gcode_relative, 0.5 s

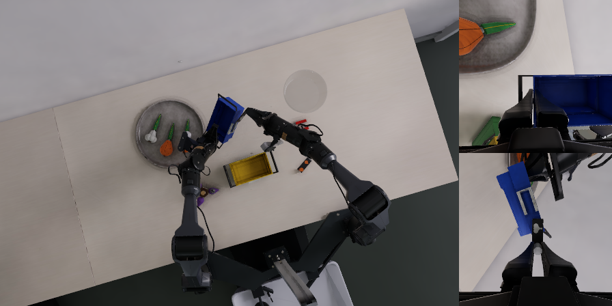R 495 -29 206, 70 63 -35, 5 44 90, 13. L 464 110 98, 40 -44 -80, 61 -52 59, 3. Camera 339 94 1481, 4 -1 -100, -28 -96 0

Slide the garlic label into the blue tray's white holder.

T1 G91 G1 X5.6 Y11.0 Z-10.1 A0.5 B-0.5 C-0.6 S0.0
T2 G91 G1 X0.0 Y0.0 Z0.0 A0.0 B0.0 C0.0 S0.0
